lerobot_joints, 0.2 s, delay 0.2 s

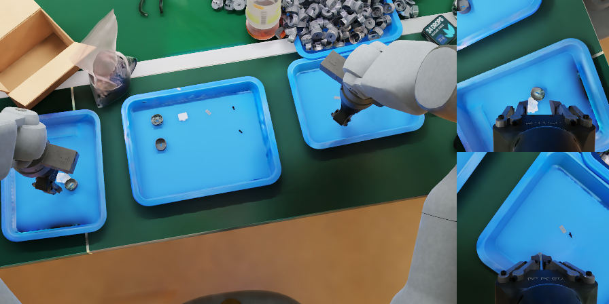R joints -138 -74 39 81 116 -25 -14, 496 -304 14, 3 -3 -100, 66 -75 5, 5. L joints 129 61 -33 -96 -44 -1 27, 425 334 41, -1 0 -100, -93 37 1, 39. Camera 90 12 1250, 28 -3 -96, -12 -99 0
{"right_j1.pos": -138.4, "right_j2.pos": -73.7, "right_j3.pos": 38.6, "right_j4.pos": 81.3, "right_j5.pos": 116.0, "right_j6.pos": -25.4, "right_j7.pos": -14.1, "right_grip.pos": 5, "left_j1.pos": 128.9, "left_j2.pos": 61.0, "left_j3.pos": -33.4, "left_j4.pos": -95.9, "left_j5.pos": -44.3, "left_j6.pos": -1.5, "left_j7.pos": 27.0, "left_grip.pos": 38}

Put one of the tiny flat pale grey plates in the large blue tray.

{"right_j1.pos": -130.2, "right_j2.pos": -76.7, "right_j3.pos": 42.0, "right_j4.pos": 88.2, "right_j5.pos": 121.2, "right_j6.pos": -29.1, "right_j7.pos": -11.0, "right_grip.pos": 0, "left_j1.pos": 128.9, "left_j2.pos": 61.0, "left_j3.pos": -33.4, "left_j4.pos": -95.9, "left_j5.pos": -44.3, "left_j6.pos": -1.5, "left_j7.pos": 27.0, "left_grip.pos": 39}
